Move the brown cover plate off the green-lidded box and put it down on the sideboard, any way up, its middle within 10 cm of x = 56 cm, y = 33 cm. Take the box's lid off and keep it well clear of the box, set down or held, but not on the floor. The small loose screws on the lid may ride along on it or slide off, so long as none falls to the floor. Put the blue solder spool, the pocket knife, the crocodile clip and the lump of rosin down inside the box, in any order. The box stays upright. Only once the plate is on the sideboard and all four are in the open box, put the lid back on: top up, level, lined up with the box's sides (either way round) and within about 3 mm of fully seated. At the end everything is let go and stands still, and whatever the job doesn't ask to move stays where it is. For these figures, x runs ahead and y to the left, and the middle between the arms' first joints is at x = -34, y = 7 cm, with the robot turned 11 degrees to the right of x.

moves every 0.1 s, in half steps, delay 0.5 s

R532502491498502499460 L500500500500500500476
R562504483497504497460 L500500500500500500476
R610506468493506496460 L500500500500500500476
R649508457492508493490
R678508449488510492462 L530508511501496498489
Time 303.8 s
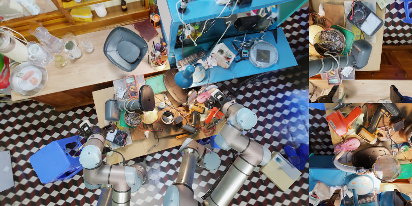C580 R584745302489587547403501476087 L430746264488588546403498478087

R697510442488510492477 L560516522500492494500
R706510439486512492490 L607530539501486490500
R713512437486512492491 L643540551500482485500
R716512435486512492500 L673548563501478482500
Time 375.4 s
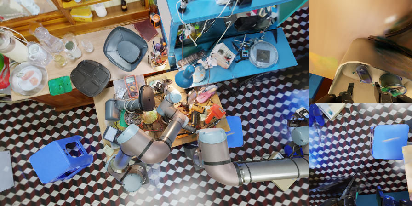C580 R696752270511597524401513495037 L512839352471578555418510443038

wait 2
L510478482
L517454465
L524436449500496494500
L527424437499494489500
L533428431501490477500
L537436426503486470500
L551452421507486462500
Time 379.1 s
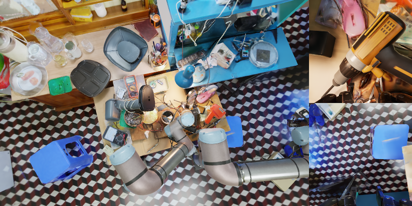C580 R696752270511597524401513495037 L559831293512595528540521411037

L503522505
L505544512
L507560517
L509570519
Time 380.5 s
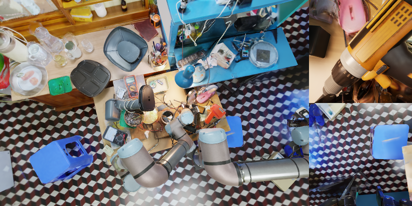C580 R696752270511597524401513495037 L561841295513595527541520411037

hold
L500500500500500500475
L500500500500500500483
L500500500500500500483
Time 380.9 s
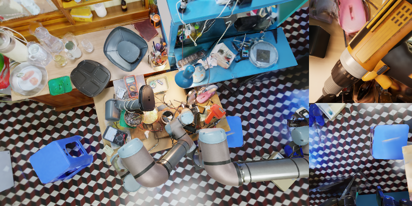C580 R696752270511597524401513495037 L561842295513595527541520411037

L500500500500500500483
hold
hold
hold
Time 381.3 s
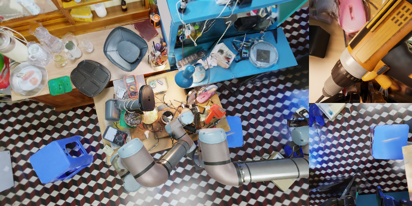C580 R696752270511597524401513495037 L561842295513595527541520411016

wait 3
L500498500
L499496498
L496478493
L495462488
L493440483
L492428479
L493440483
L493458488
L496474493
L499486496
L499492498
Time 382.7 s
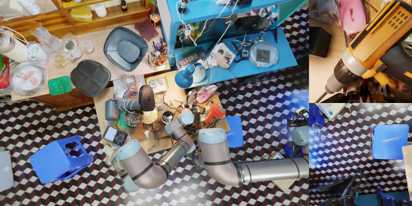C580 R696752270511597524401513495037 L560838294513595527541520411016

L501496498
hold
hold
hold
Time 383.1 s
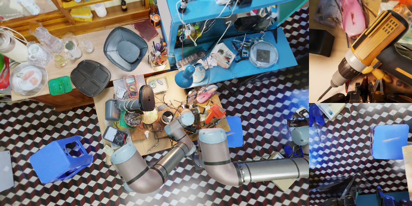C580 R696752270511597524401513495037 L559832293513595527541520411016

hold
hold
L480476498507510506490
L462450495511518514490
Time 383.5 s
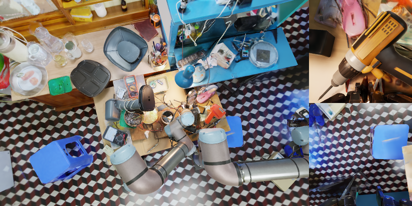C580 R696752270511597524401513495037 L559831293513595527541520411016

L442426499513534521490
L430408504513544527490
L424412517511558533490
L420420530511568534490
L424436546509578538490
L426454557511584541490
L431470569513590546490
L433482576518594551490
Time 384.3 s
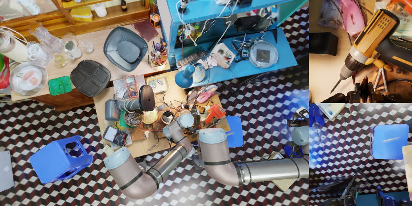C580 R696752270511597524401513495037 L553823292508595531525528407016

L432496582521594554490
L430510586525590556490
L430522594525582556490
L428534600525574556490
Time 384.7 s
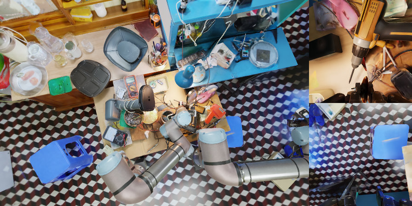C580 R696752270511597524401513495037 L545816297504594533494533406016

L434536608520562552490
L441536614514552550490
L442534624508542550490
L441528633502536549490
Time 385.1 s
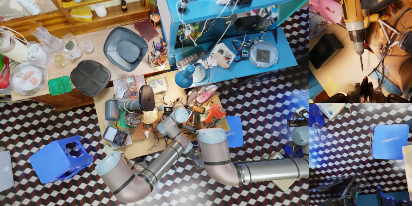C580 R696752270511597524401513495037 L537814307498591540452535419016

L438532621496528547490
L438536609493524544490
L440552582488518540490
L444566560485514537490
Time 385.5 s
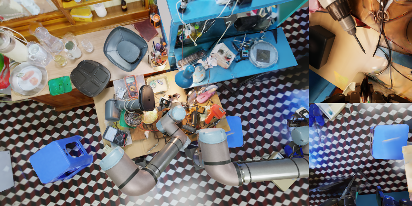C580 R696752270511597524401513495037 L529818319491586550425527439016

L450580548487510529490
L456590541489506522490
L461588538492504514490
L468582538495502509490
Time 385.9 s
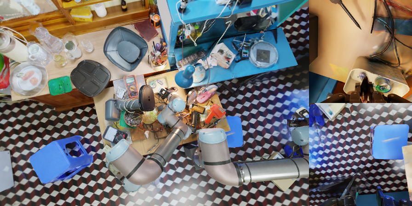C580 R696752270511597524401513495037 L522822334481584551414511450016

L474564532
L482548524
L489530516
L493518510
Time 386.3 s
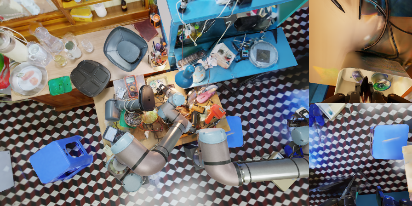C580 R696752270511597524401513495037 L516830340472583548411497454016

L496510507
L497506503
L497504503
hold
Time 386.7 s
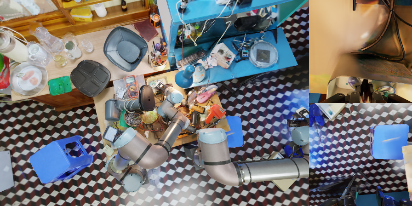C580 R696752270511597524401513495037 L513839344470583547411494454016

hold
hold
hold
hold
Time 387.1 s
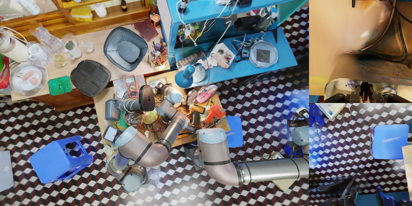C580 R696752270511597524401513495037 L512840345470583547411494454016

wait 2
L502498499500500500514
L502498499500500500513
L501500498500500500513
L501500498500500500513
L502498499500500500509
L500498500
hold
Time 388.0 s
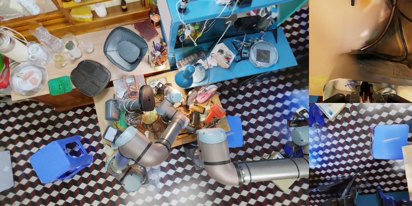C580 R696752270511597524401513495037 L512840345470583547411494454016

hold
hold
hold
hold
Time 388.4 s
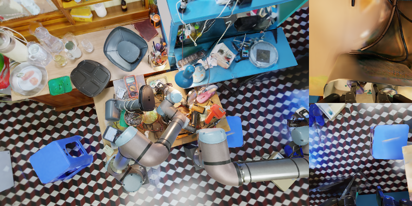C580 R696752270511597524401513495037 L512840345470583547411494454029

hold
L511472484
L520442468
L528404448503498497500
L534376435504496495500
L529348423507492490500
L525330418510490486500
L509316413514488481500
L496310409516486480500
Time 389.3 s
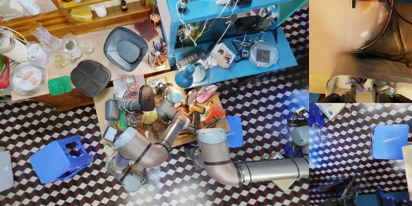C580 R696752270511597524401513495037 L513837344470583547411494454029

L478308412517484478500
L465310416518482476500
L441308424516480475500
L425306429516478474500
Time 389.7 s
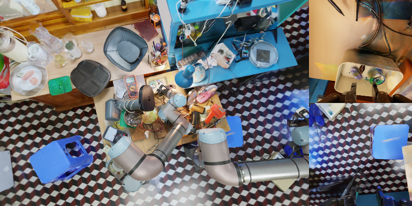C580 R696752270511597524401513495037 L517820335472583548412499452029

R474518509496490499500 L399310434516476474500
R447534517493482496500 L375316435517476472500
R405560530487466494500 L353336441519476472500
R371578539481454492500 L337354445520476475500
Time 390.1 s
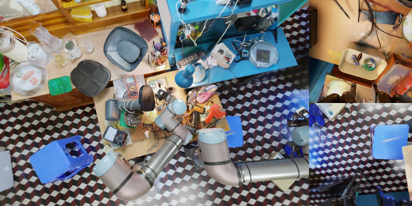C580 R696752270511597524401513495037 L515796325476582553416510447029

R346594548478444491500 L327392450520476477500
R328604551476438491500 L323422455521478479500
R319610552474434490500 L310462459521478477500
R315614553474432490500 L298490464523478478500
